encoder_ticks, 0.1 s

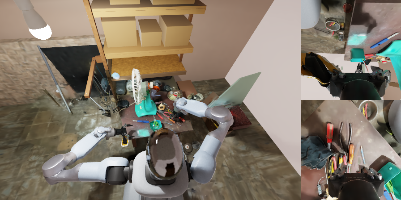R joints 46 55 -103 81 -94 44 21, 561 -185 72, 12 16 -98, -80 60 0, 35. L joints 51 -7 8 -106 126 10 -44, 377 181 140, 26 -87 -42, 96 29 1, 103. Camera -117 61 1216, 62 -2 -78, -1 -100 2
2573,2673,881,2972,976,2553,2293,35,2627,1968,2142,845,3480,2165,1546,103

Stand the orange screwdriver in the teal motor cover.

2550,2686,878,2949,975,2544,2288,36,2627,1968,2142,845,3480,2165,1546,103
